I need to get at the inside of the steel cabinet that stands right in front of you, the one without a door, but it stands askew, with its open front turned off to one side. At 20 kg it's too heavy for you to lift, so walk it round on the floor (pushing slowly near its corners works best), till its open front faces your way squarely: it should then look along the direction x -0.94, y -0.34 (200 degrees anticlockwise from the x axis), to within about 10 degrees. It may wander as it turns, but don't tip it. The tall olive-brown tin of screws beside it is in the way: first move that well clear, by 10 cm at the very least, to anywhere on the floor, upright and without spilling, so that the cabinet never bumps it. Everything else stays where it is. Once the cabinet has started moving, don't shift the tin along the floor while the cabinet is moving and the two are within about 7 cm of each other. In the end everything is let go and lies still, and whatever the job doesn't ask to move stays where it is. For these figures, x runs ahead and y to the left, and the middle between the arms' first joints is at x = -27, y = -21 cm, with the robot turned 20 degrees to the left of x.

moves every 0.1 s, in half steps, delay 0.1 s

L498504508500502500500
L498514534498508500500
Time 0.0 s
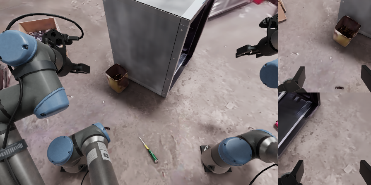C558 R627629380500588547600499500088 L439625353501586551600501496087

L500532570494518500500
L508556604490528501500
L525584627488536501500
L551612637488540503500
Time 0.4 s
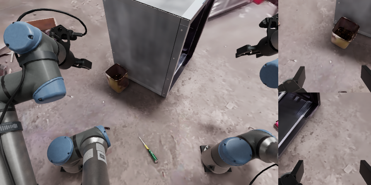C558 R627629380500588547600499500088 L440632366507588547599501484087

L579638632486544503500
L604658615486544505500
L619668590486542505500
L623668562488538505500
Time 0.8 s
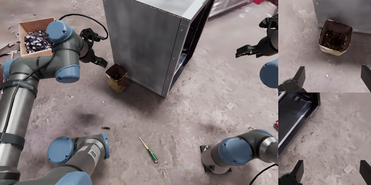C558 R627629380500588547600499500088 L455656389517591537591501458087

L614650534490534505500
L593622513494528504500
L560578503496518502500
L526536501498506500500
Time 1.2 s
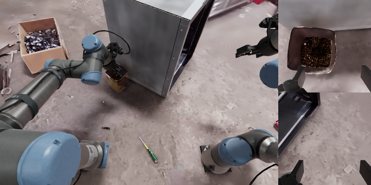C558 R627629380500588547600499500088 L474682396521594528580500440087

L506508500
hold
hold
hold
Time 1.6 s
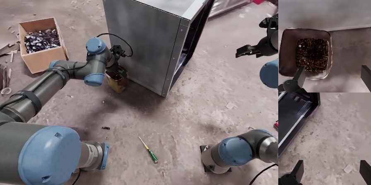C558 R627629380500588547600499500088 L476684396521594527579500439087

hold
L504512502500500500476
L506524506500500500476
L508534508500500500477
L506534508500500500493
